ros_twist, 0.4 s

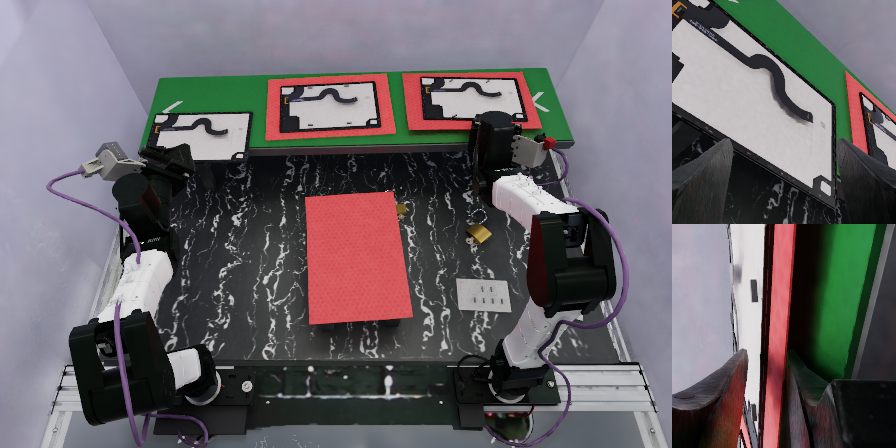R 531 -299 209, 88 -37 -29, -33 -3 -94, 21. L 405 358 263, 99 16 -2, 13 -73 68, 58. Camera -176 12 952, 51 2 -86, 0 -100 -3

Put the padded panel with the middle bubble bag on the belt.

right_twist: {linear: {x: -0.051, y: 0.000, z: 0.002}, angular: {x: 0.00, y: 0.27, z: 0.00}}
right_gripper: {position: 0.022}
left_twist: {linear: {x: 0.000, y: 0.000, z: 0.000}, angular: {x: 0.00, y: 0.00, z: 0.00}}
left_gripper: {position: 0.058}
